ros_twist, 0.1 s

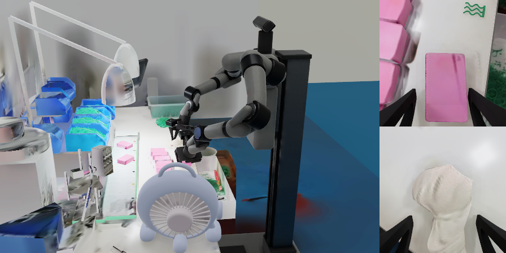R 335 -211 -1, 25 24 -94, 68 -74 0, 73. L 328 39 3, 16 -62 -77, -97 -24 0, 58. Camera 479 1801 815, -9 -93 -34, -100 10 0

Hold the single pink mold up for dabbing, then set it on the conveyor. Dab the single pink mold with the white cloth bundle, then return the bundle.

right_twist: {linear: {x: 0.003, y: 0.008, z: -0.001}, angular: {x: 0.03, y: 0.00, z: -0.02}}
right_gripper: {position: 0.064}
left_twist: {linear: {x: 0.000, y: 0.000, z: 0.000}, angular: {x: 0.03, y: -0.01, z: 0.00}}
left_gripper: {position: 0.027}
